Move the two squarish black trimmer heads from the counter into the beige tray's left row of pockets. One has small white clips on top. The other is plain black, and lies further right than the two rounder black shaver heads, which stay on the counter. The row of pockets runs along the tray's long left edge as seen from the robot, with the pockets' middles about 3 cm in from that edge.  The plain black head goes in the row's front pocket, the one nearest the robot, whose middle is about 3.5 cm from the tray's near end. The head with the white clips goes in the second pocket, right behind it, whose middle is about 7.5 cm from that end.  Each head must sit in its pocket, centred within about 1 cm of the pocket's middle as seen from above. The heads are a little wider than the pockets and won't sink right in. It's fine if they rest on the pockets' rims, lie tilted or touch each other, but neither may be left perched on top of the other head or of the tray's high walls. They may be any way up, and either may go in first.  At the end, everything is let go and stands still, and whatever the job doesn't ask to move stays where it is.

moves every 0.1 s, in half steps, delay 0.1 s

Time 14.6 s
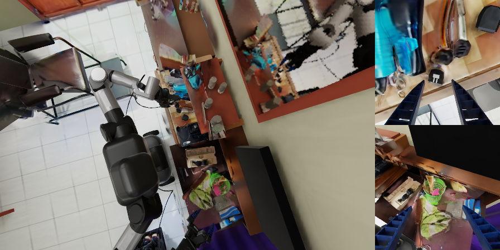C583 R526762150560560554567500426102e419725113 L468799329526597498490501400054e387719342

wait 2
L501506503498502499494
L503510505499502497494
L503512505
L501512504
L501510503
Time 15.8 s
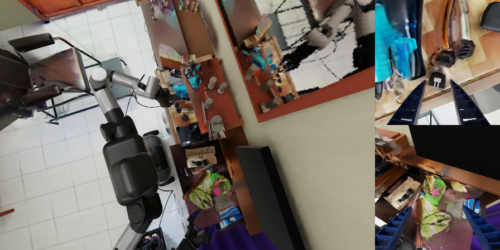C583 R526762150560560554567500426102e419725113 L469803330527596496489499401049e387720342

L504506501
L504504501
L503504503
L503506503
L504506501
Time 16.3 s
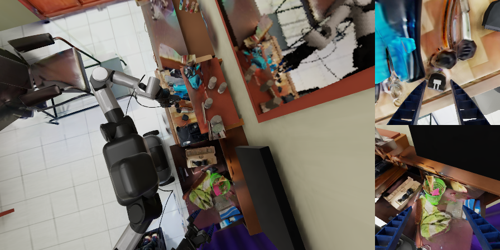C583 R526762150560560554567500426102e419725113 L469804330527596496489499401049e388720342

L504504501
L504504501
L503504503
L503502503500500500460
L503500503500500500460
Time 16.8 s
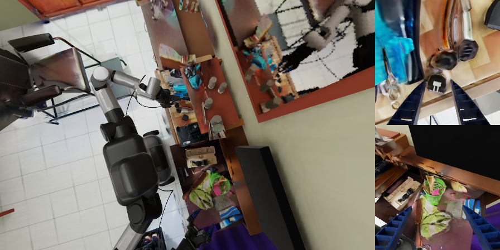C583 R526762150560560554567500426102e419725113 L469806330527596496489499401044e389719343

L504500501500500500462
L502500501501500498462
L502500501501500498462
hold
hold
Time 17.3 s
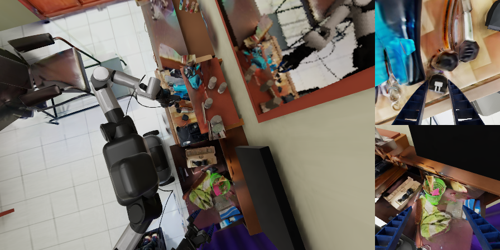C583 R526762150560560554567500426102e419725113 L470806330528596496489499401038e389719343

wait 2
L497488501
L494476500
L494472500
L496472499
L498472499
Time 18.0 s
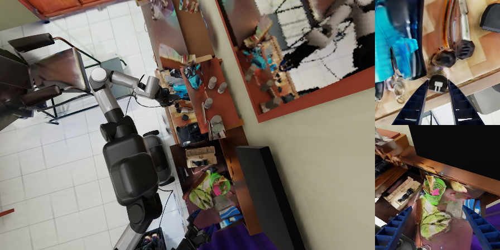C583 R526762150560560554567500426102e419725113 L469801330528596497489500401038e387720342

L499472497
L499472497
L499470496
L501470496
L504470495e504482501
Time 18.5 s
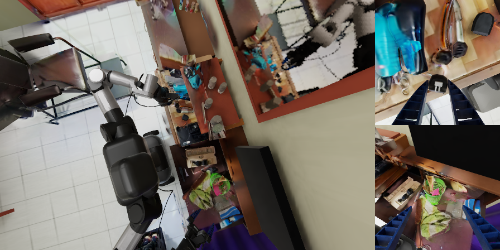C583 R526762150560560554567500426102e419725113 L468794330528596497489500401038e385721341

L504470495e506478502
L501472496
L501472496
L503470497
L506468496
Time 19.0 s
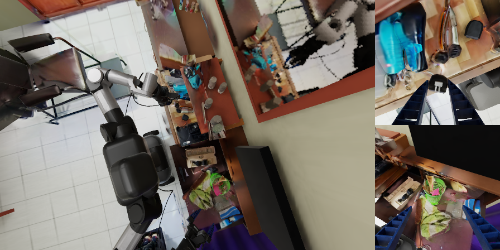C583 R526762150560560554567500426102e419725113 L469787328528596496489499401038e386718341

L504480499e506484500
L504492501e504486499
hold
hold
hold
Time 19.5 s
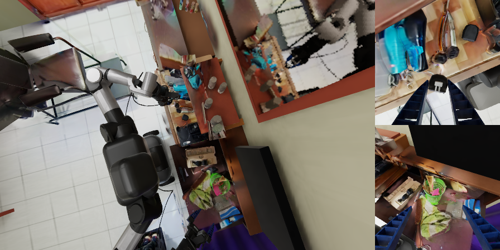C583 R526762150560560554567500426102e419725113 L469784328528596497489500401038e386716341

Le502498501
L503500499e502502501
L507500498496500499490e501510503
L512500496493500496490e499518502
L517500493492500493490e499528502
L521502488490500492490e503534503
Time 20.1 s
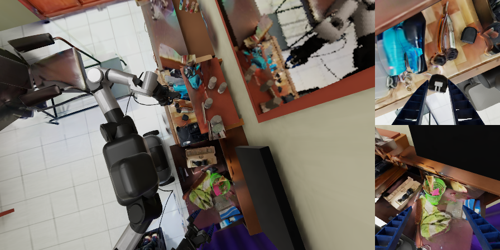C583 R526762150560560554567500426102e419725113 L471784327529595493489497401038e387718342

L526502483486502491490e507538504
L532504479484504491490e511544504
L537504470482506490490e520550504
L543504459482510490490e528554505
L550502449480514489490e536554506
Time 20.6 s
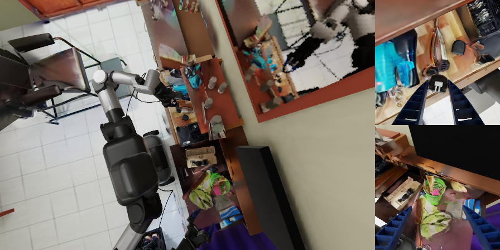C583 R526762150560560554567500426102e419725113 L478786322536591480485485402038e390729343

L556500438478518489490e547554505
L558498426478522489490e556554504
L560496414480526489490e567552501
L561494404482530490490e578546498
L560490395484534491490e590540496
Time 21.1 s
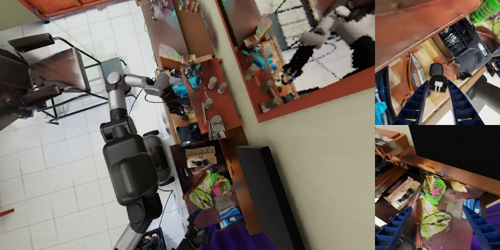C583 R526762150560560554567500426102e419725113 L492786304538583458465470411038e404742343

L554486387489538490490e598530490
L548484379492542491490e606518486
L539484376496546492490e612506480
L530484375500548494490e614494474
L518486380506548494490e614482468
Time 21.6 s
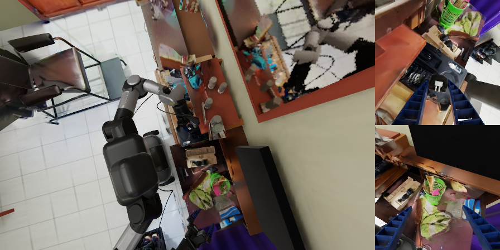C583 R526762150560560554567500426102e419725113 L503783275524576440435467432038e429747340

L510490387511548493490e611470463
L502494398515550494490e607458457
L496500408521548494490e601450449
L493504424525544494490e592442444
L493508439530542493490e582436443
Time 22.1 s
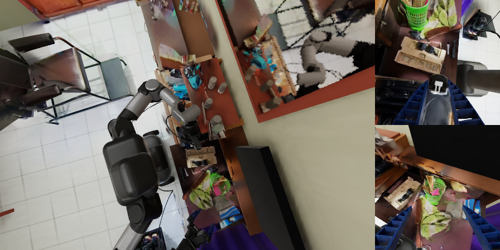C583 R526762150560560554567500426102e419725113 L504783249503583444411477461038e454738330

L493512456532540494490e571432439
L495512469532536492490e560432440
L499514485534532492490e549434440
L502512494534528492490e540436442
L506508502532524492490e531440445
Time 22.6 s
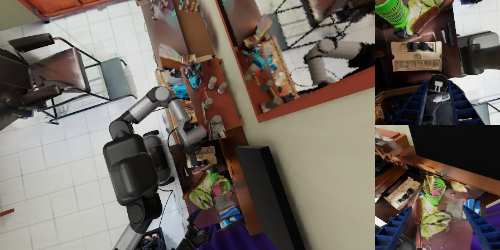C583 R526762150560560554567500426102e419725113 L503786241494595470401490487038e470723315

L510506509530520491490e523444451
L513504513527516490490e514450456
L512500514524514491490e511458461
L511498512519510494490e508468469
L510498509514506496490e506476477
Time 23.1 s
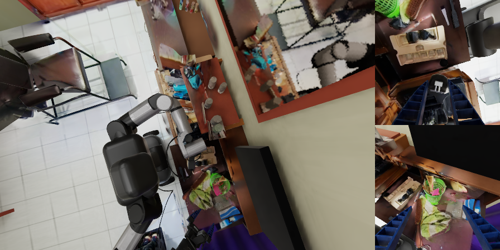C583 R526762150560560554567500426102e419725113 L506787244499600493400499501038e475711305

L504498506509504499490e502486486
L501498503e500494494
hold
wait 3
L508524496500494500490e505516497
L525580489498482499490e516554484
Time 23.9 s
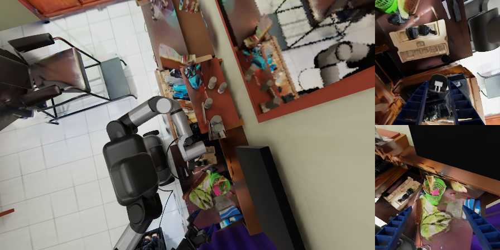C583 R526762150560560554567500426102e419725113 L507788244500600498400500502038e476710301

L531646483497468501490e522600471
L520684479501462504490e519624460
L501674477501468503490e508620456
L491620482501480503490e499582470
L492552493499492502490e497536489
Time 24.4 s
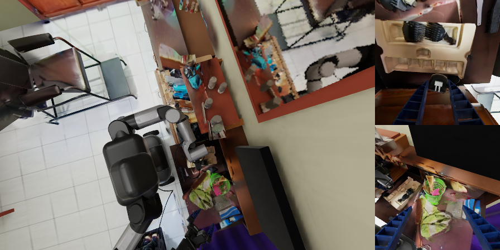C583 R526762150560560554567500426102e419725113 L512822240501600499403501477038e479731294

L499512497
hold
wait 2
L499512502
L499522502
L499528502
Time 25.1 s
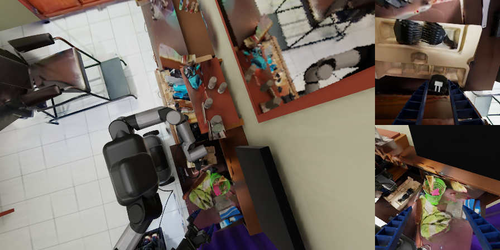C583 R526762150560560554567500426102e419725113 L512827239501600498403500475038e479735292

L498526499
L498516499e502498492
L498516499e502496492
L502516501
L499514502
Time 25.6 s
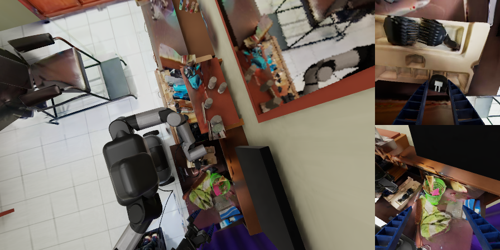C583 R526762150560560554567500426102e419725113 L512832239501600498403500475038e479737291

L500512500
L500514500
L500510500
L498508499
L501508498
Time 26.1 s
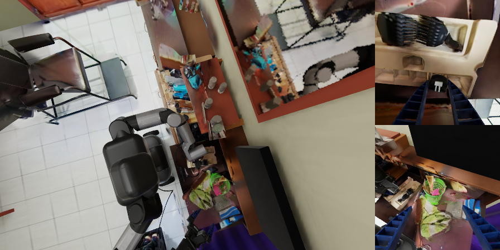C583 R526762150560560554567500426102e419725113 L512835240501600498403500475038e479738290

L498506499500500500514
L500502500500500500510
L498502499500500500508
hold
hold
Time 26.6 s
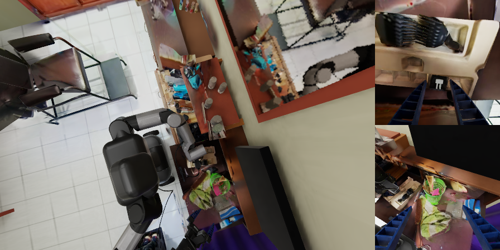C583 R526762150560560554567500426102e419725113 L512836239501600498403500475047e479738290

hold
L500488500500500500505
L500476500500500500505
L504480501
L504478501500500500506
L502472501500500500505
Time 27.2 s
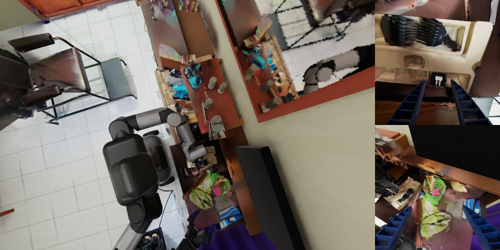C583 R526762150560560554567500426102e419725113 L511833239500600498403500475052e479737291

L503478499
L502492501
hold
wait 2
L501474498499502502500e501484504
L492414493497510501500e502448520
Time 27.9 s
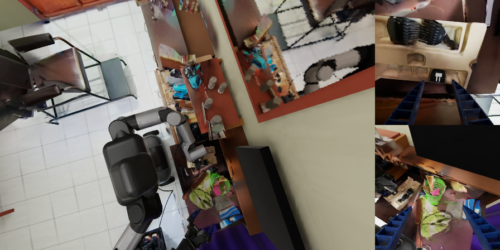C583 R526762150560560554567500426102e419725113 L511830239500600498403500475056e479733292

L480342489494520498500e498402537
L460298493495530496500e487370546
L440294503500534494500e473366544
L432328514505534491500e467384536
L451390514504524493500e472424522
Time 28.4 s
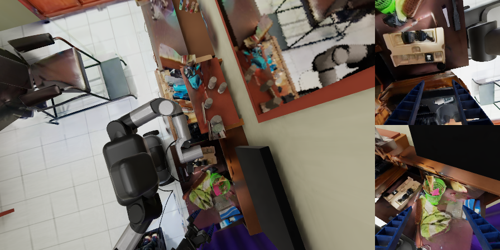C583 R526762150560560554567500426102e419725113 L500789239500600497400500496056e476711300

L481454506501510496500e487468508
L497490501
hold
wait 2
L503500505498496499500e498504508
L510502520492482498500e489514534
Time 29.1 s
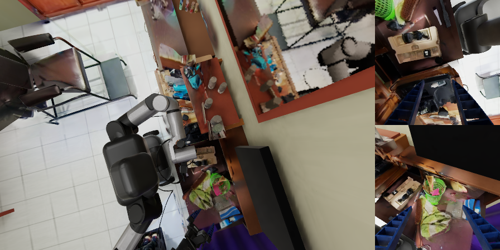C583 R526762150560560554567500426102e419725113 L496780241502600498400502503056e473703304

L518508542484466497500e476532568
L522514566478450497500e457546598
L523520592476436496500e434556613
L518526618477428494500e411558618
L506532637481422494500e390552611
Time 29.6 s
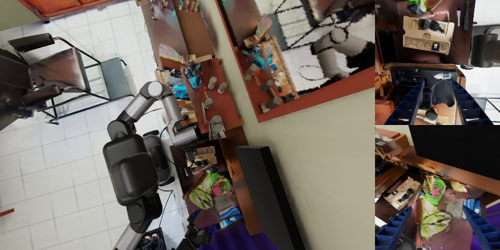C583 R526762150560560554567500426102e419725113 L502782257511598484408504462056e462711323

L489536648489422494500e376540596
L474536649496426494500e373524574
L463532639499434496500e377510554
L454526620503446497500e393498537
L457520591505460497500e419492522
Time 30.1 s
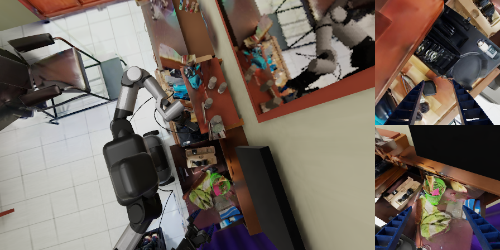C583 R526762150560560554567500426102e419725113 L498790293527596490450505414056e434718343

L472512554504478499500e453492510
L487506521502492501500e482498503
L497502503
hold
hold
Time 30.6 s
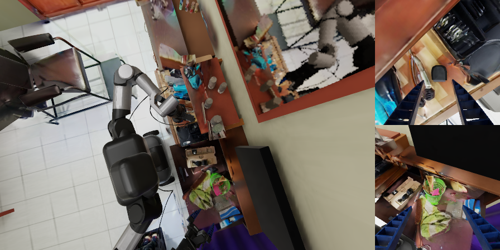C583 R526762150560560554567500426102e419725113 L493792302528596496463508408056e424718346

hold
L502512501
L504524499
L501520496
L501520496
L505524497497498501500
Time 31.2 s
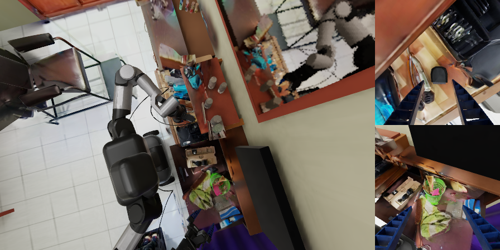C583 R526762150560560554567500426102e419725113 L494795302528596497463508408056e425719346

L501520498
L503520499
L507526498e511502497
L503520497e509496497
L504514499
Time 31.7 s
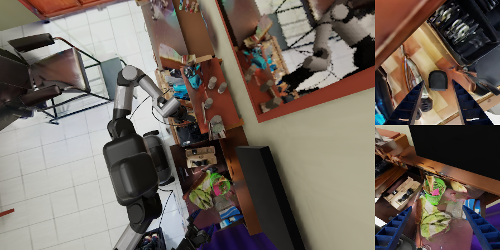C583 R526762150560560554567500426102e419725113 L495800302528596496463506407056e426721345

L509516499
L507518498
L503516499
L500508500500500500460
L500504500500500500460
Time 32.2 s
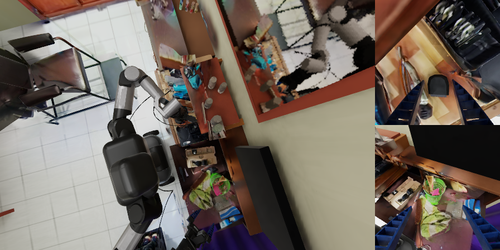C583 R526762150560560554567500426102e419725113 L496804302528596496463507407049e428723345

L501502498500500500460
L501502498500500500460
L499502497499500502460
L498502499499500502460
L496490501
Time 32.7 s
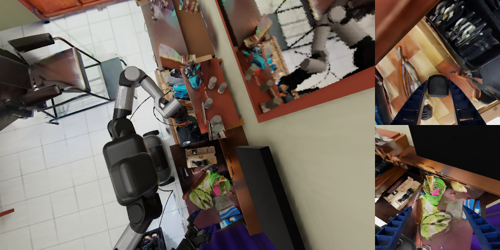C583 R526762150560560554567500426102e419725113 L496804302528596496463507407042e428723345

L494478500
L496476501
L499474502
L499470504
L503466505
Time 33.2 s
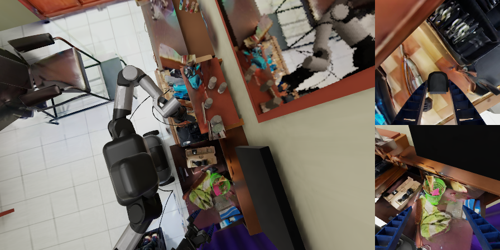C583 R526762150560560554567500426102e419725113 L494799302527596496464506407032e427720345

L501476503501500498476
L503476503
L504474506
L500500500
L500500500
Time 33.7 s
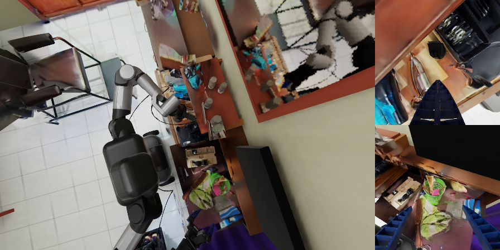C583 R526762150560560554567500426102e419725113 L495794303528596496464507407000e425717345

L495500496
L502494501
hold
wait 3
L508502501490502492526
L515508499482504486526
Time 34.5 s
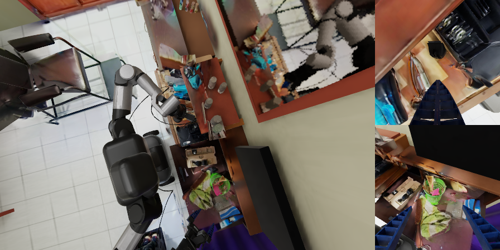C583 R526762150560560554567500426102e419725113 L495793302529596494463506407003e424717345

L511512504476502484524
L508512502475502481509
L506512506473500481510
L505514504472500482507
L500512506484498491500
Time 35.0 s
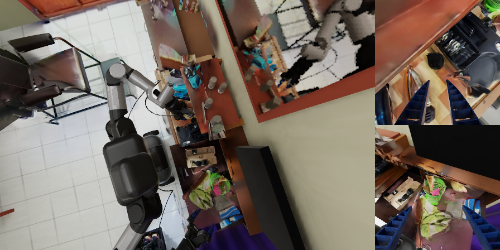C583 R526762150560560554567500426102e419725113 L499794301545585472459492409034e412714346

L501510504486500491507
L507508498482504486507
L502512507484498491500
L501512504484498491506
L504508501483502488505
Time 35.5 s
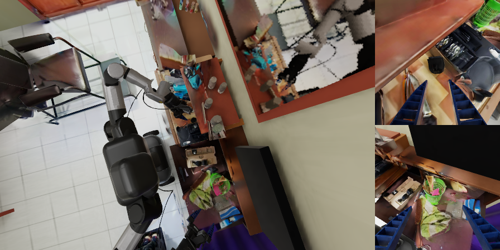C583 R526762150560560554567500426102e419725113 L501796301553574460456484412043e407714346

L503510503482500490500
L502508501487498494500
L502508501489498494500
L504504499488500492500
L504506501486500491500
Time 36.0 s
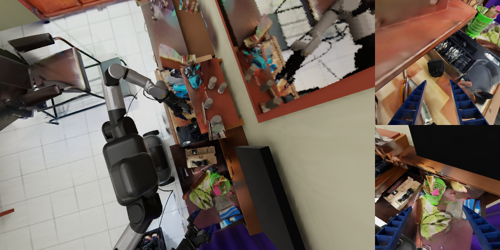C583 R526762150560560554567500426102e419725113 L502796302559564451452479415047e405718346

L503508499486502491500
L500508500489500496500
L502506501490498497500
L504504499493500496500
L503508499491500495500
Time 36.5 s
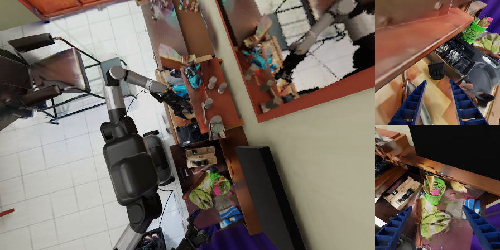C583 R526762150560560554567500426102e419725113 L503797302563555445450474417047e403725346

L504506499491500495500
L504506499491500495500
L504504499491500495500
L501506498
L500504500
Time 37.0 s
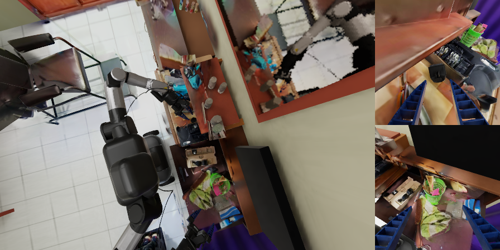C583 R526762150560560554567500426102e419725113 L505798302565548441448471419047e402731346

hold
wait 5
L501506496
L504508493
L505508491
L506506494499500497500
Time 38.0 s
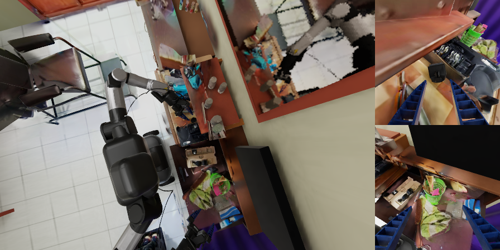C583 R526762150560560554567500426102e419725113 L505799301565548441449470420047e402733345

L506506494
L504506493
L504506493498498499500
L506504494
L504504495
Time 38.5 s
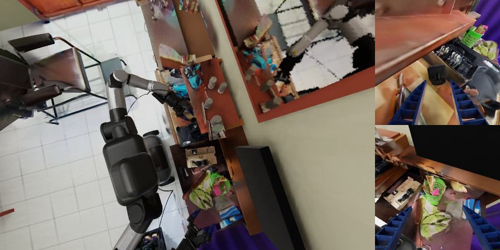C583 R526762150560560554567500426102e419725113 L506801299566546441449470420047e403736345

L503504497
L505502497
L506502496
L506502496
L506504496
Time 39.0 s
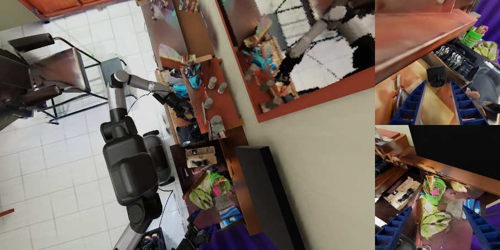C583 R526762150560560554567500426102e419725113 L507802298566546441449469420047e404737345

L506504496
L503502497
L503500497
L505502497
L506502496
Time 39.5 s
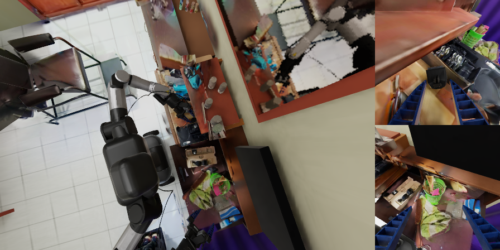C583 R526762150560560554567500426102e419725113 L508802297566546441449469420047e404738345

L503502497500500500495
L503500499500500500495
L502500501500500500490
L502498501500500500490
L501498498500500500490
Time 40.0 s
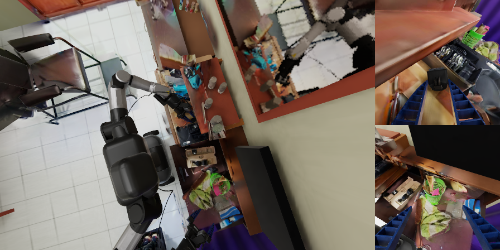C583 R526762150560560554567500426102e419725113 L509803297566546441449469420040e405738345

L501498498500500500490
L500500500501500498495
L500500500501500498495
L499500497500500500495
L501500498500500500505
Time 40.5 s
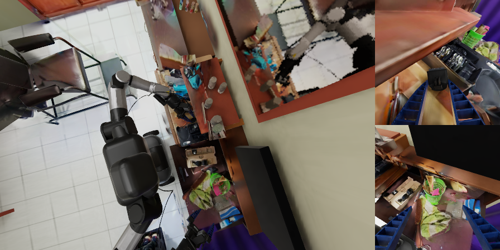C583 R526762150560560554567500426102e419725113 L509803297566546441449469419039e405738345

hold
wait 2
L494494504
L486490510
L480490515509504505500
L479492514515508511500
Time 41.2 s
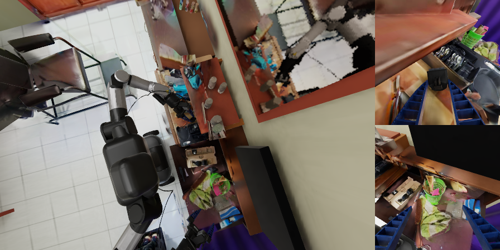C583 R526762150560560554567500426102e419725113 L507802298566547441449470419039e404736345

L484490511523512514500
L484492510529516516500
L484492505530518516500
L484492503530518516500
L484496499530518516500
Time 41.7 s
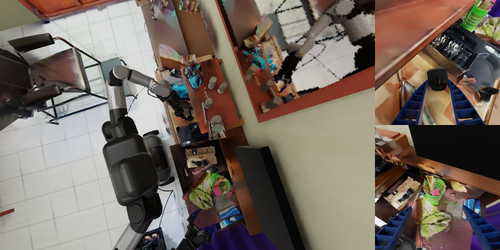C583 R526762150560560554567500426102e419725113 L502801301550568447444479420039e409723347

L485496499531518514500
L484496497530518516500
L485496495530516516500
L494496494518510508500
L494496494515510507500
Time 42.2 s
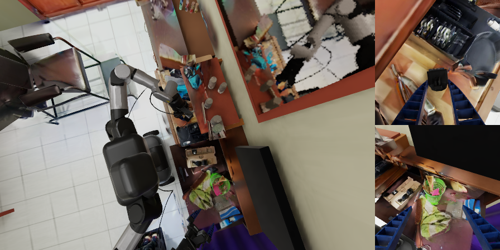C583 R526762150560560554567500426102e419725113 L497801301532586461435490424039e416718347

L488500498519512513500
L491498495518512510500
L493498496516510509500
L489500496518510510500
L491498495518510510500
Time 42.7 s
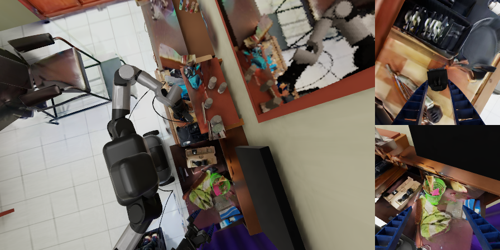C583 R526762150560560554567500426102e419725113 L494801301521594473430495429039e423719346

L495498496513508506500
L497498497511506506500
L492500499510506508500
L493500496511508506500
L494500498511506506500
